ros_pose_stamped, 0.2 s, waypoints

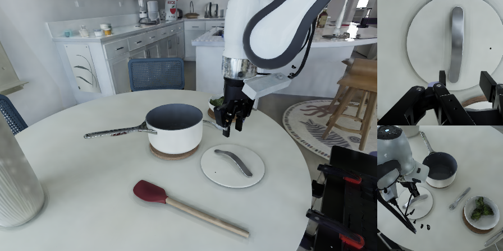R 464 10 126, 0 0 -100, 33 94 0, 48. Camera 281 493 445, 50 -70 -51, -82 -57 -2
pose: {position: {x: 0.4637, y: 0.0099, z: 0.1255}, orientation: {x: -0.169, y: -0.986, z: 0.000, w: 0.002}}
gripper: {position: 0.0478}

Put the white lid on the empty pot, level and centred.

pose: {position: {x: 0.4573, y: 0.0144, z: 0.0874}, orientation: {x: -0.173, y: -0.985, z: 0.002, w: 0.003}}
gripper: {position: 0.0482}
